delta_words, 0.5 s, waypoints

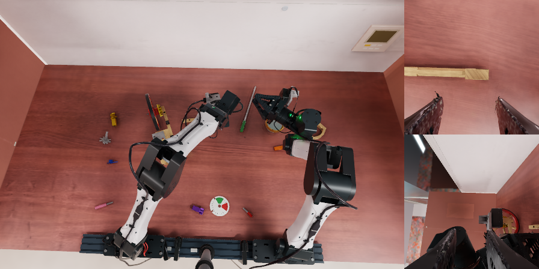R 186 737 434, -81 -8 58, -6 100 4, 29. L 36 878 424, -6 89 45, 99 0 14, 51. Camera 934, -1 93 38, 100 1 0

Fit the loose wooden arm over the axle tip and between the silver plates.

R right 0 tipaway 0 open 1 L right 4 up 8 away 10 tipaway 3 cw 1 close 1
